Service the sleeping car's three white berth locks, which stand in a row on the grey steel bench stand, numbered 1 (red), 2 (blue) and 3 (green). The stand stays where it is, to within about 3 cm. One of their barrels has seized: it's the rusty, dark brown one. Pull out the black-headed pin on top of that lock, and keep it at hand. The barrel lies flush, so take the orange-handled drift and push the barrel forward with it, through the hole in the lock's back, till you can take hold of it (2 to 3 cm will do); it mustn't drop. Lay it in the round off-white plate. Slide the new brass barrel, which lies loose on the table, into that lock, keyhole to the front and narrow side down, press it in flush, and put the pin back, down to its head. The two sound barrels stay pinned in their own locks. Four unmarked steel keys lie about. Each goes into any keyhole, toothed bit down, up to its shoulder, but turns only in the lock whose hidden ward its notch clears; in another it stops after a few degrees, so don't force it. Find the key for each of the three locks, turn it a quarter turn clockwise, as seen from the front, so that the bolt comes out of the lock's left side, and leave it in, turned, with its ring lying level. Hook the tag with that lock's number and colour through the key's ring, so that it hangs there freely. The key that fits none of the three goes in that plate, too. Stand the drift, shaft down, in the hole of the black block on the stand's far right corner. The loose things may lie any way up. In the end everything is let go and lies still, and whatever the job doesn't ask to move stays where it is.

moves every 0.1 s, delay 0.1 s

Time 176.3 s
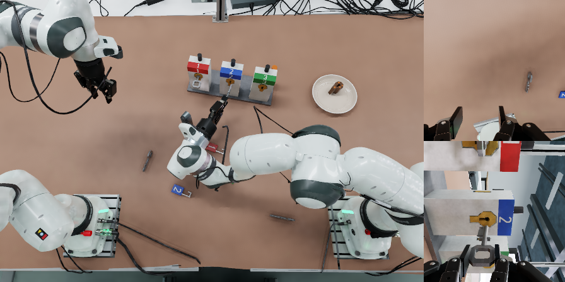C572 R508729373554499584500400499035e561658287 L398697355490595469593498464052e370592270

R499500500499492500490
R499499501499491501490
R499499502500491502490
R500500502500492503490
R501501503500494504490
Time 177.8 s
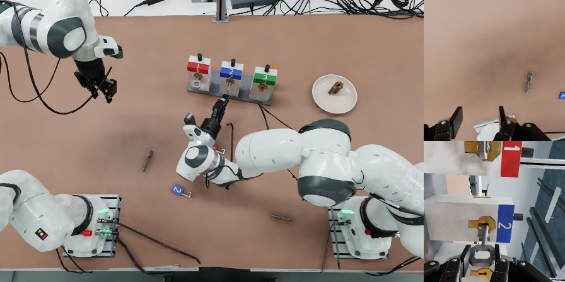C572 R509728375544500590497400501035e564650288 L398697356490595470593498464052e370592270

R498503503500499503490
R498503503500499503490
R498502502501499503490
R499501502
hold
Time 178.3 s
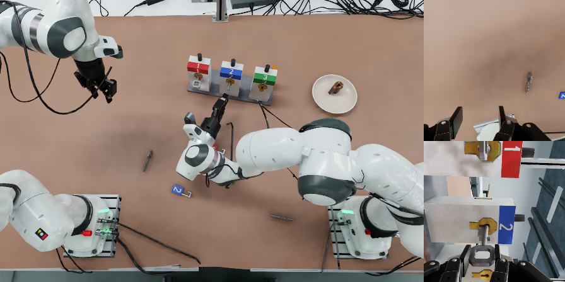C572 R509728376544501590500400501035e564650288 L398697356490595470593498464052e370592270

R499500501
R500500501
R500500502
R501500503
R501501505
R502501507
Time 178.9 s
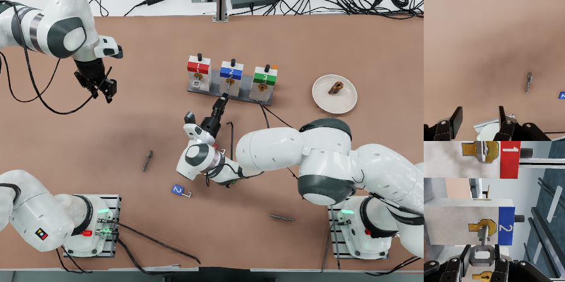C572 R509728376544500590501400500035e564650288 L398697356490595470593498464052e370592270

R501501507
R501501508
R501501509
R501501507
R501501507
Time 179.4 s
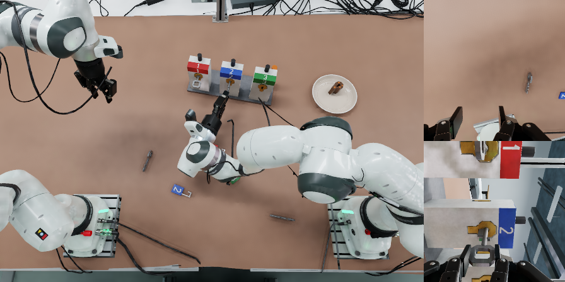C572 R510728379544500590501400500035e564650289 L398697356490595470593498464052e370592270

R500501508
R500500506
R500500507
R500500508
R500500507
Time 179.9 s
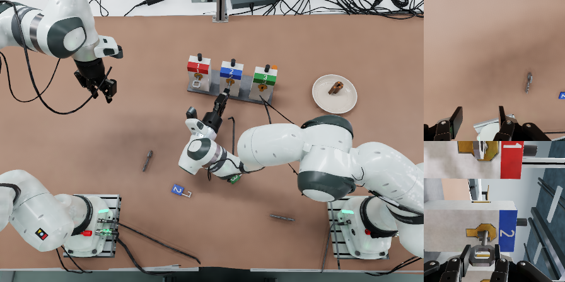C572 R510728382543500590501400500035e565650290 L398697356490595470593498464052e370592270

R500500508
R500500508
R500500507
R500500507
R500500508
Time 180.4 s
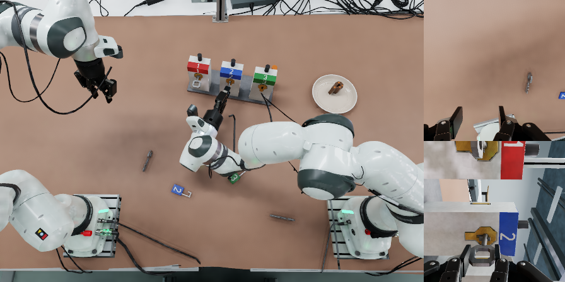C572 R511728384543500590501400500035e565650291 L398697356490595470593498464052e370592270

R500501509
R500501509
R500501511
R501501513
R501501516
R502501519
R500500500500500500490
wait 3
R500499502
R499499504
R499499507
R500499509
R500499511
R501499512
R501499512501500504490
R500499511501500509490
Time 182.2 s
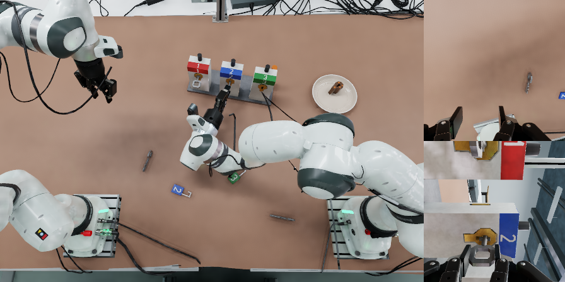C572 R511728385543500590501400499035e565650291 L398697356490595470593498464052e370592270

R501499511502500512490
R501499511502500514490
R502499511501500514490
R503499511500501513490
R502499511500501512490
